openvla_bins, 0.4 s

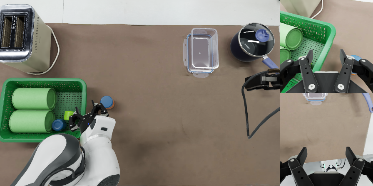R 335 -13 480, 8 14 99, 100 4 -8, 87. L -215 52 706, -39 -52 76, 90 -38 20, 62. Camera 862, 2 -16 -99

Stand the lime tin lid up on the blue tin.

128 128 128 128 128 128 253 99 137 130 85 152 158 180
